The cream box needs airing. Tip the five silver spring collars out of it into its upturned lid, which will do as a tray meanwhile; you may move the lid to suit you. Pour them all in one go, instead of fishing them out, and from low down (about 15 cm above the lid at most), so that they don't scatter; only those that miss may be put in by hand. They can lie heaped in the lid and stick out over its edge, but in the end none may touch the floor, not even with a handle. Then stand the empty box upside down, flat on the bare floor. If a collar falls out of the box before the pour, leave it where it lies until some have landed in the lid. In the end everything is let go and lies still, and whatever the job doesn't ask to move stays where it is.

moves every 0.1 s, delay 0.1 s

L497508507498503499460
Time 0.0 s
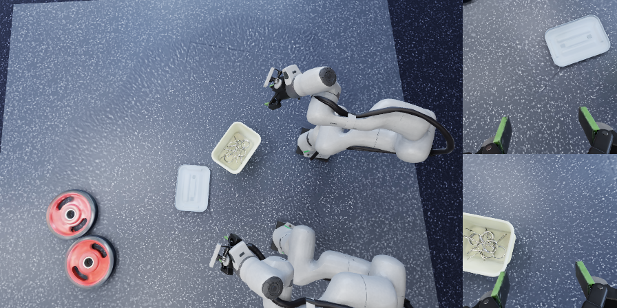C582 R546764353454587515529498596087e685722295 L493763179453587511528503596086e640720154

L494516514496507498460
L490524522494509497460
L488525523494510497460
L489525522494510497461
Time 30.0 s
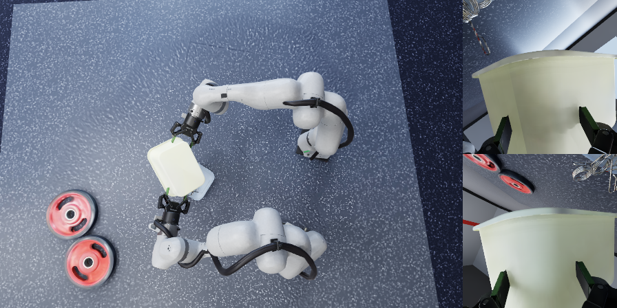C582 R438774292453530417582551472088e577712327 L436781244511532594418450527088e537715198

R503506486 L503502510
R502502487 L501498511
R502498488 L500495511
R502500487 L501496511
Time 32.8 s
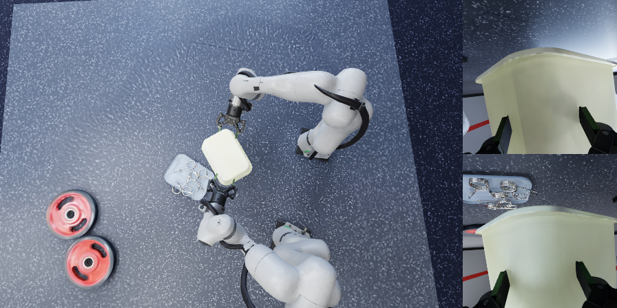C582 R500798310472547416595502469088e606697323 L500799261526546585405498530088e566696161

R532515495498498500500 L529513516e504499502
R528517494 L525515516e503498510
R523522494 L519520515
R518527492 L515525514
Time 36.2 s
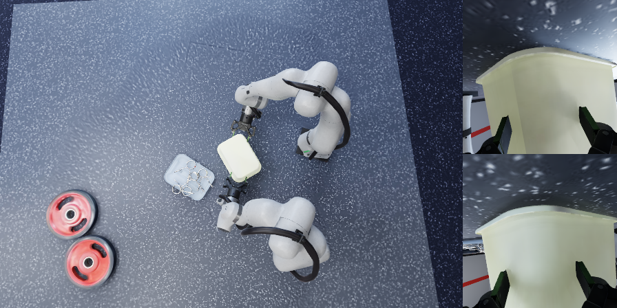C582 R515844314473546415596502471087e585710338 L514845263525546585404498529088e557710209

R506499516 L494497483
R506493524 L494493477
R507488524 L493488475
R507476525 L493476474
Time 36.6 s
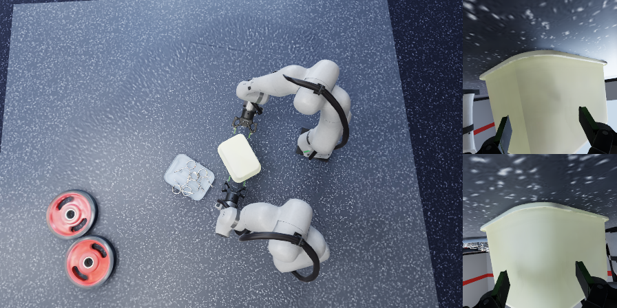C582 R518842321473545415596502471087e587709339 L512843256525546585404497529088e556708204

R508467525 L494468474
R507457520 L496458480
R506453514 L498453485
R503471505 L500471494
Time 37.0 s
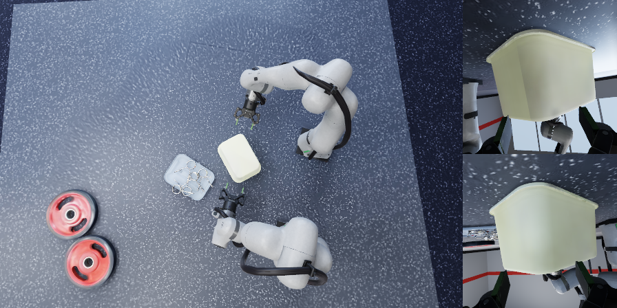C582 R520826330473545415596502471087e594705338 L509827248525545586404497529088e559700188

R502491500 L501492497
R501506498 L502507500
R499503500 L499503503
R497498501 L498499500
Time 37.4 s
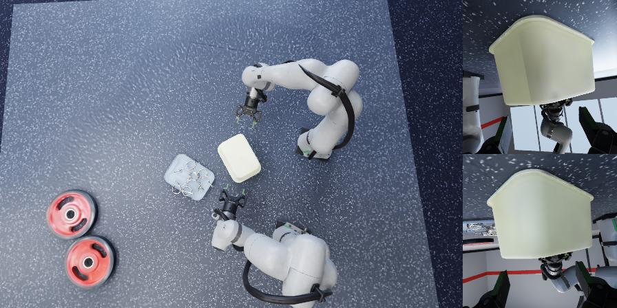C582 R521824330473545415596502471087e598703336 L509825247525546585404497529088e562697178

R498498500 L500500499
hold
hold
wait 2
L492500499498502503460
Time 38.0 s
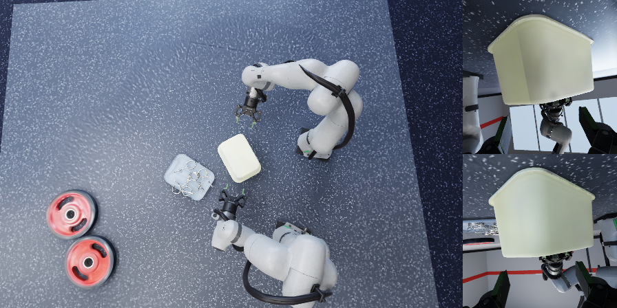C582 R521824330473545415596502471087e598703336 L509825247525545586404498529088e562697178

L486501498497503507460
L475502495495506512460
L471504494495508514460
L466503493494509515460
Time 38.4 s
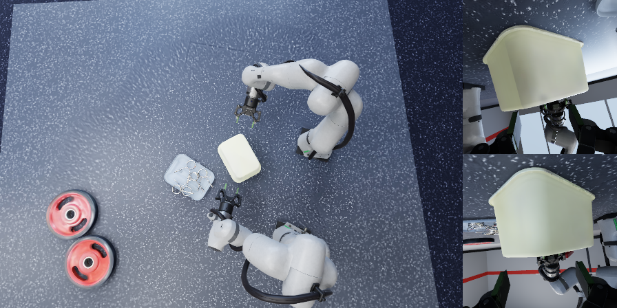C582 R521824330473545415596502471087e598703336 L500825245523553581408484536056e561698180

L467503493494510515460
L468503492494510515460
L467503492493510514464
L467503493493511514474
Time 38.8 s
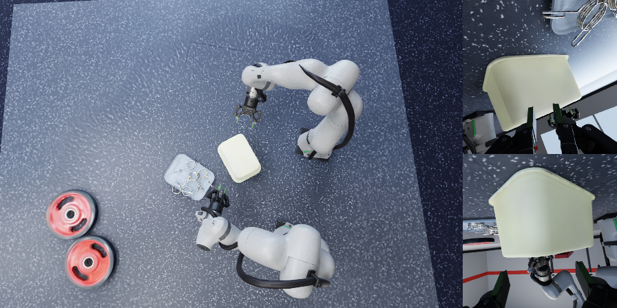C582 R521824330473545415596502471087e598703336 L486826242521565573419469550017e559700188

L467503494493511513483
L467503493493511513493
L467504493493512513500e488510515
L467503493493513512500e487510514
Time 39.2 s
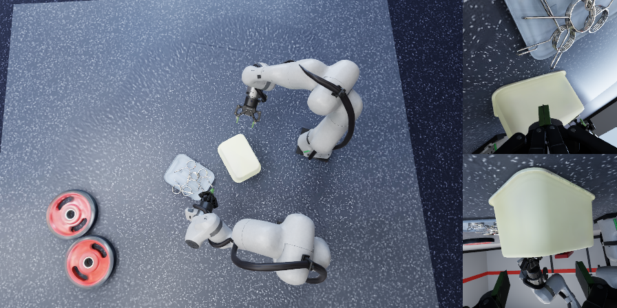C582 R521824330473545415596502471087e598703336 L473826240517575563436460566001e556704196

L467503492493513511500
L467503493493513511500
L467503495493513511500
L467503494493514510500
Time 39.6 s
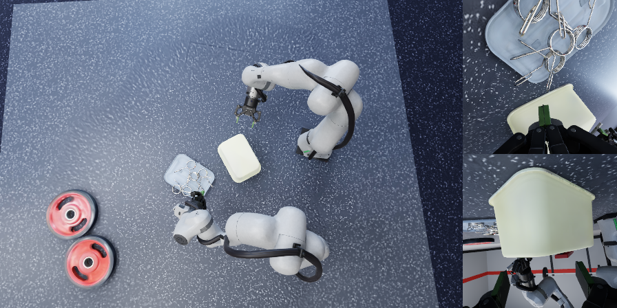C582 R521824330473545415596502471087e598703336 L457827236514585551460457581001e550709202

L466503493493514510500
L466504493492514509500
L467504493492514509500
L467503494492515509500e482515506
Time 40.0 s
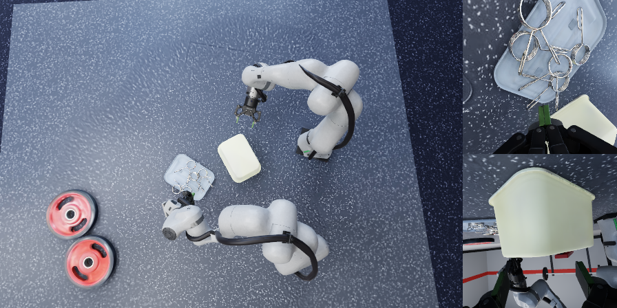C582 R521824330473545415596502471087e598703336 L443828234511591539484463591001e544715207

L467502494492515508500e481515504
L465502493492515507500
L466503493492515507500
L467506495491516506500
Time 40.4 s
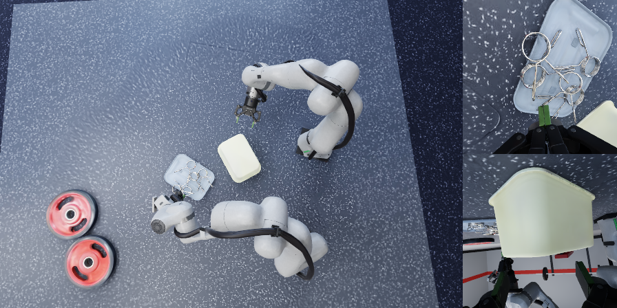C582 R521824330473545415596502471087e598703336 L429828231507596527509473596001e537723210

L468506494491516506500
L470510496491515505500
L472514496491515505500
L476521499491516504500
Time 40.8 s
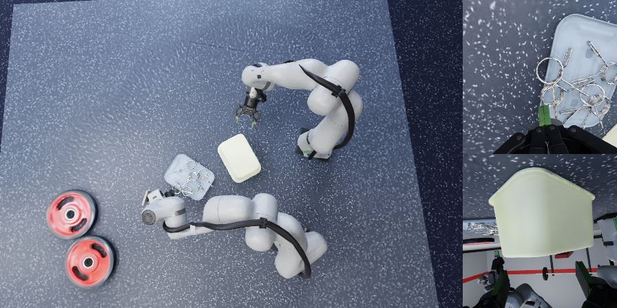C582 R521824330473545415596502471087e598703336 L419832229504599515530485594001e531731213

L479522501492514504500
L486518500495509502500
L492514501496506502500e492510499
L495513501497506501500
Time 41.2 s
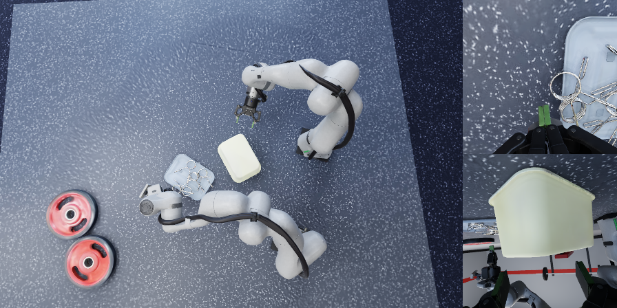C582 R521824330473545415596502471087e598703336 L413839229501600506544494590001e527739215

L496515502497505501500
L496513501497504500500
L496510501497504501500
L497508502498503501500
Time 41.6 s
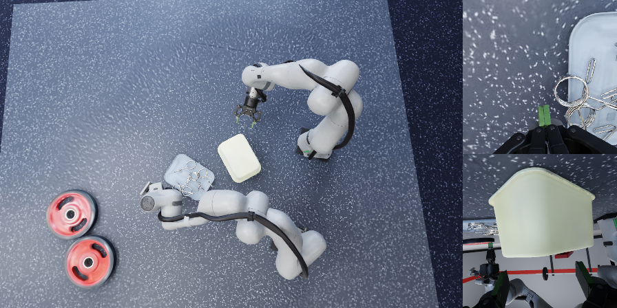C582 R521824330473545415596502471087e598703336 L411843230500600502550498587001e525742215

L498508501498503500500
L498509501498503500500
L497509501498503500500
L498506500
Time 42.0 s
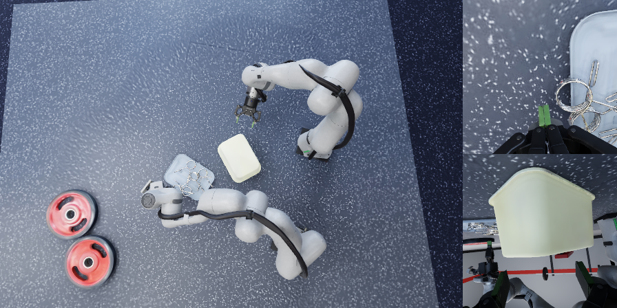C582 R521824330473545415596502471087e598703336 L411846230500600500553500585001e525744216

L499503500
hold
hold
hold
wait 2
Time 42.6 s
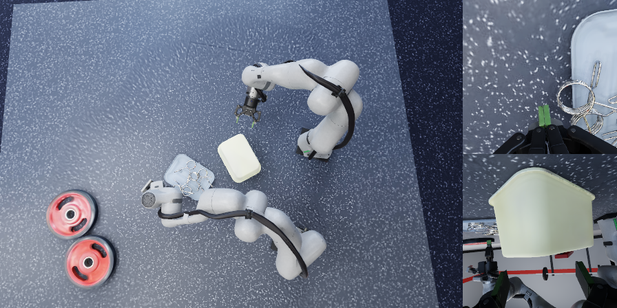C582 R521824330473545415596502471087e598703336 L410847230500600499554501584001e524745216

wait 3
L500506500
L500512500
L500520501
L501523503
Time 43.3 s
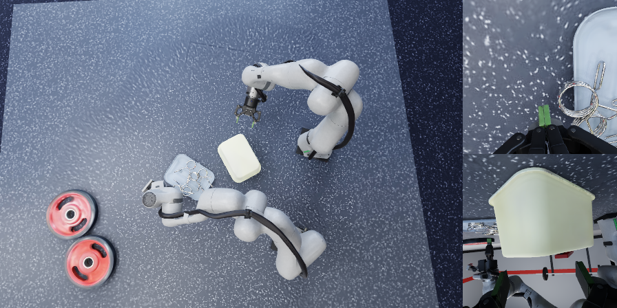C582 R521824330473545415596502471087e598703336 L411851230500600499554501584001e523747216

L502519505
L502514506
L503506507
L505503508
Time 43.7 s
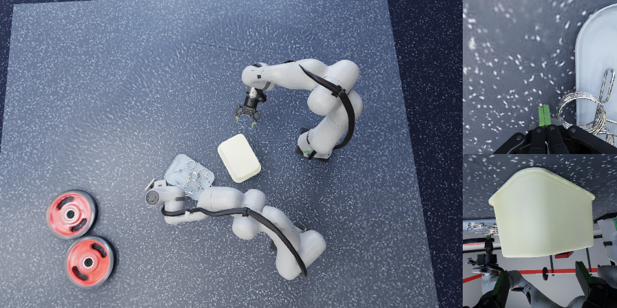C582 R521824330473545415596502471087e598703336 L412858232500600499554501584001e523749217

L506500510
L508500511
L508499511
L508499510
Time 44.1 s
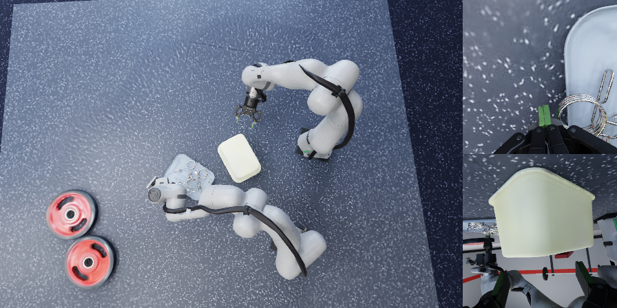C582 R521824330473545415596502471087e598703336 L414858236500600499554501584001e524749219

L507499509
L507499508
L506499506
L505499505
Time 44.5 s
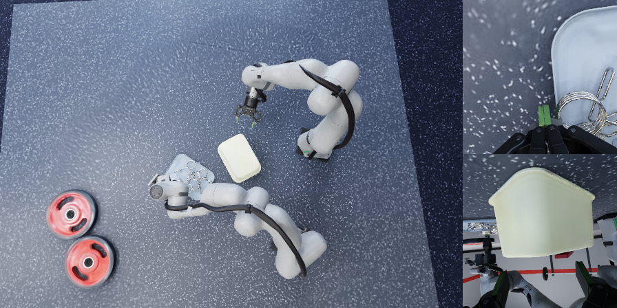C582 R521824330473545415596502471087e598703336 L415858238500600499554501584001e526749220

L503499503
L502499500
L498493495
L495487490
